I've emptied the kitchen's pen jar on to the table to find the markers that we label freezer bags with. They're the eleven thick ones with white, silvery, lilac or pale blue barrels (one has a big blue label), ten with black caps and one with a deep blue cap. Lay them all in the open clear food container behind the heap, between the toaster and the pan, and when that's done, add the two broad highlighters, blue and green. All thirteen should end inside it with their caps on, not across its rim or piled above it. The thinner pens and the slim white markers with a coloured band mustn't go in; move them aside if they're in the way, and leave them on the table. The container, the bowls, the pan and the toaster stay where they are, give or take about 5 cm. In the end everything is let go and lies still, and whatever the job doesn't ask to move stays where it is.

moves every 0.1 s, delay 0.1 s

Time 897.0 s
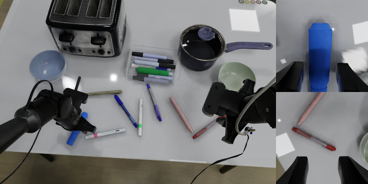C564 R557631295497597525542479588034 L448674296501600501593500463030

L499506502500500501478
L499506502500500501480
L499506502500500500480
L499506501500500500480
L499491501
L499476502
L499458501503500500490
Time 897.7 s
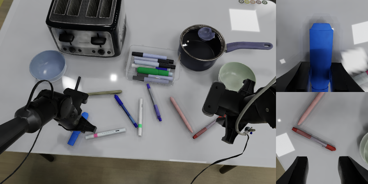C564 R557631295497597525542479588034 L449673296501600500593499464021

L499442502506500499490
L498435502508500498490
L497434501507500498490
L497455501505500499490
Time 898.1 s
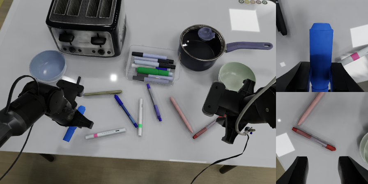C564 R557631295497597525542479588034 L449657297503600506593499463021

L497475501
L497490501
L497493503
L498493503
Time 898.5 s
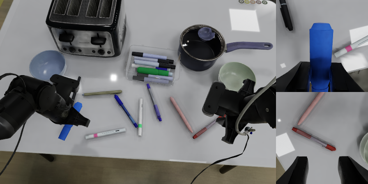C564 R557631295497597525542479588034 L449650296504600507593499463021

L498493503
L498494503
L498497502
L498498502
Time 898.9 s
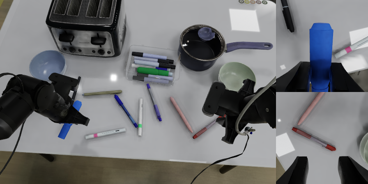C564 R557631295497597525542479588034 L449648296504600508593499464021

L499500501
hold
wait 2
L511497511503505501490
L521494521506509501490
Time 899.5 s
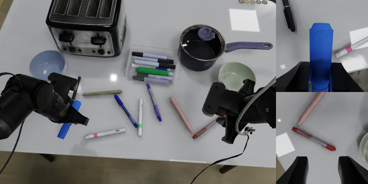C564 R557631295497597525542479588034 L449648297504600509593499464021

L527494527507512501490
L530497529507515501490
L532497531509517502490
L525498525508514502490
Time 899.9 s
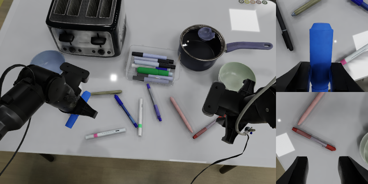C564 R557631295497597525542479588034 L457645305505599515588503453021

L526498526509516502490
L529497529511518502490
L533496533513521503490
L534494534514521504490
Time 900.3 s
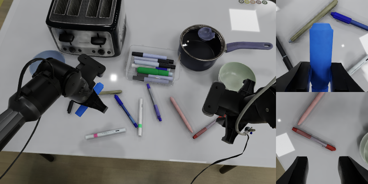C564 R557631295497597525542479588034 L465645312506597522579509439021

L534494534515521505490
L533492533515521505490
L533491533516521505490
L533489533516521506490
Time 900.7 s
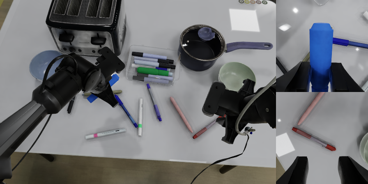C564 R557631295497597525542479588034 L474645322507594532563521425021

L533488533516521506490
L534486533517521507490
L534485533518521507490
L535483534518520507490
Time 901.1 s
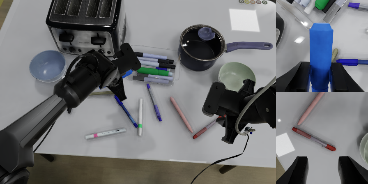C564 R557631295497597525542479588034 L483645331507590542543535417021

L536481534518520507490
L536478535519520508490
L538476535519520508490
L539474536519519508490
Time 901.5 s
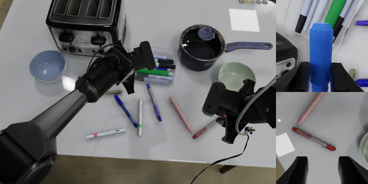C564 R557631295497597525542479588034 L493646341508585552521549416021

L529475526516514505490
L528476526515513505490
L528476527515512505490
L528475527515512505490
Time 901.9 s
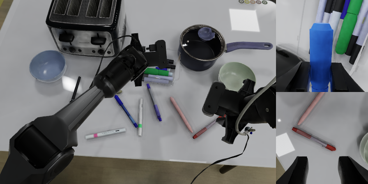C564 R557631295497597525542479588034 L502646350509580559504559419021

L522481522513510504490
L516484518511507502490
L513484516510505500490
L511481514510505499490
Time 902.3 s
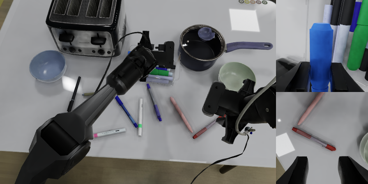C564 R557631295497597525542479588034 L507651356509578562493563423021

L510477512510504498490
L510474511510504497490
L511471512511504497490
L511470513511504497490
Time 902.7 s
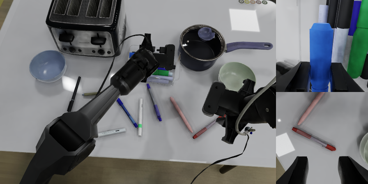C564 R557631295497597525542479588034 L508655358509578562490563423021

L511470513511504497490
L510470512510504497490
L508468509510504497515
L507466507510503497515
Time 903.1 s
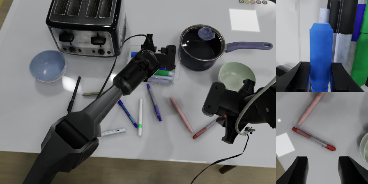C564 R557631295497597525542479588034 L509657360509577564489564424022

L507464506509503496512
L507463506509503495500
L507463506509503495500
L509463506509503495500
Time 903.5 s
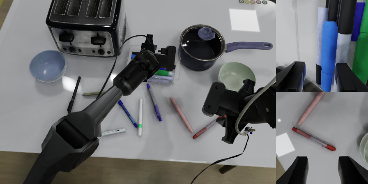C564 R557631295497597525542479588034 L509658360509576564488565425034

L507467505508502496500
L504476504506501498500
L502485502504501499500
L501493501
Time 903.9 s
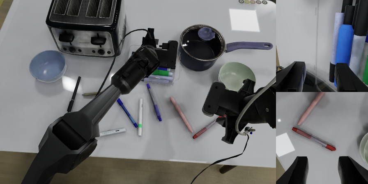C564 R557631295497597525542479588034 L511650361513572568489569429034

L502498500
L501503499
L500504499
L500503499
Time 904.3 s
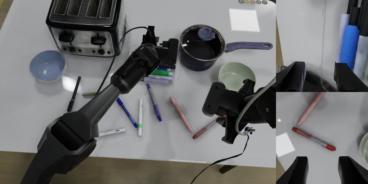C564 R557631295497597525542479588034 L511648362514571570489571430034

L500503499
L501502500
hold
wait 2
L490486486498499499526
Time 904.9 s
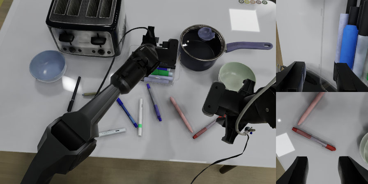C564 R557631295497597525542479588034 L511648362513571569489571430034

L479471472496497498526
L472469467495496496512
L469469470496495495500
L468480473495495495500
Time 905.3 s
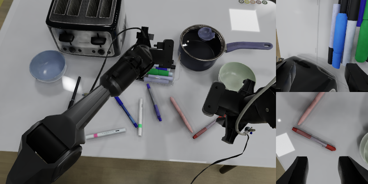C564 R557631295497597525542479588034 L505641353512573567490568427060

L475493482495496496500
L473497482493495496500
L471497479492494495500
L467496474491493495500
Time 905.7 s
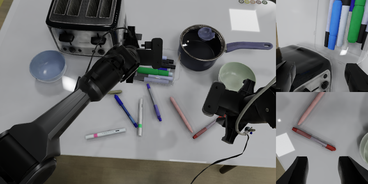C564 R557631295497597525542479588034 L496634346512576564495565424059

L474499481493494496500
L473503480492494497500
L470507476490493497500
L465508472488492497500
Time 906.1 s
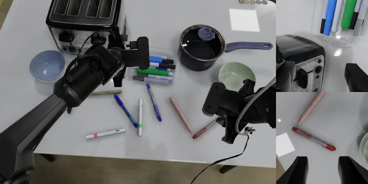C564 R557631295497597525542479588034 L487629340512578562502562422059

L473509478490494497500
L473512478490494498500
L470515475488494498500
L465517471487493498500
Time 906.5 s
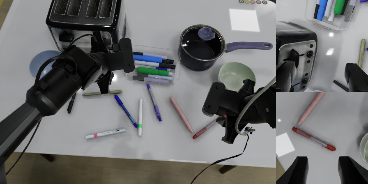C564 R557631295497597525542479588034 L477627333511581558510557418059

L474517478489494498500
L474518477489494498500
L472520475488493498500
L467521470486492498500
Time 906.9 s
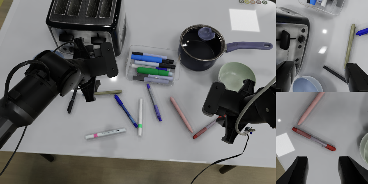C564 R557631295497597525542479588034 L468626325510584553516551416059

L475520477488494498500
L476520476488495498500
L473521474487494498500
L469523470485493498500
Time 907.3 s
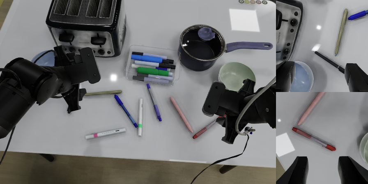C564 R557631295497597525542479588034 L458626318508587549523546414059

L477522476487495499500
L477522476487495499500
L474523473486494498500
L471523470486494498500
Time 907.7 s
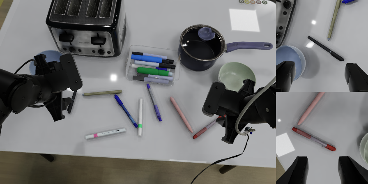C564 R557631295497597525542479588034 L448625311506589545529542414059

L479523475487495498500
L483523479487496498500
L486523481487497498500
L487523482487497498500
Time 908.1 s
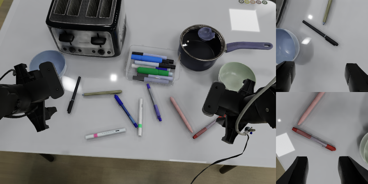C564 R557631295497597525542479588034 L439625304504591542533538414060

L490523484488498497500
L493523486488498497500
L495523488489498497500
L496523489489499497500
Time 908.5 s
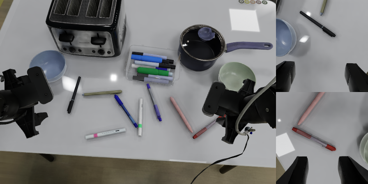C564 R557631295497597525542479588034 L434625301503591540535537414059

L497523490488499497500
L498523490488499497500
L498524490488498496500
L500523491489498496500
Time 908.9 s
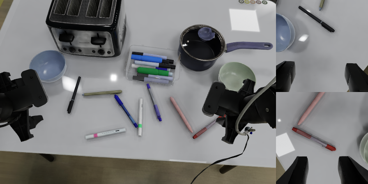C564 R557631295497597525542479588034 L431625299503592540536536414059

L503523493489499496500
L505523495489500497500
L505523496489500497500
L505523496489499496500
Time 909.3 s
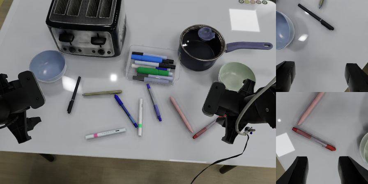C564 R557631295497597525542479588034 L430625298503592539536536414060

L505523496489499496500
L504521497490500497500
L503515498493500498500
L501508499496500499500
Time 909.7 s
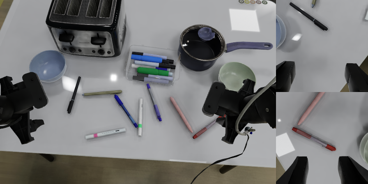C564 R557631295497597525542479588034 L431629297505594533537529412059

L500503499
hold
hold
hold
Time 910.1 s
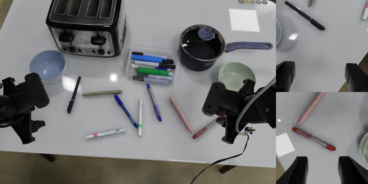C564 R557631295497597525542479588034 L432631297505595531538527411059

hold
hold
hold
hold
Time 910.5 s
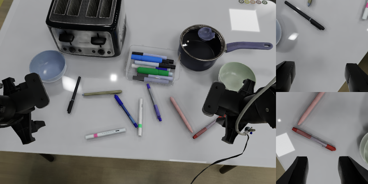C564 R557631295497597525542479588034 L432631297505595531538527411059

hold
hold
hold
hold
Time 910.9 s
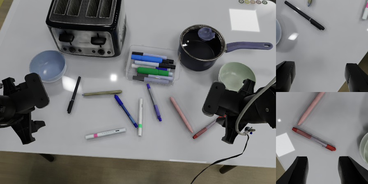C564 R557631295497597525542479588034 L431631297505595531538527411060

hold
hold
hold
hold
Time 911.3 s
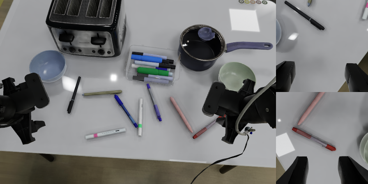C564 R557631295497597525542479588034 L431631297505595531538527411060

done
